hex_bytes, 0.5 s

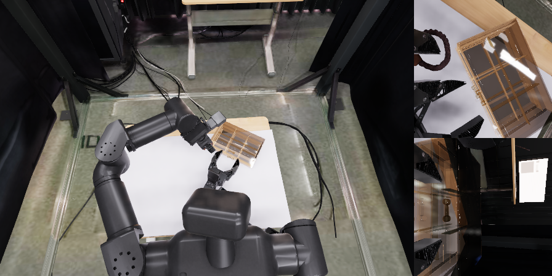R 108 1110 484, 48 16 86, 87 0 -49, 52. L 8 1042 497, 25 95 17, 58 -1 -82, 6. Camera 1206, 0 89 46, 100 0 0

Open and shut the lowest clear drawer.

5AF7FE8AE8116B28095EE800800800800800800FFF
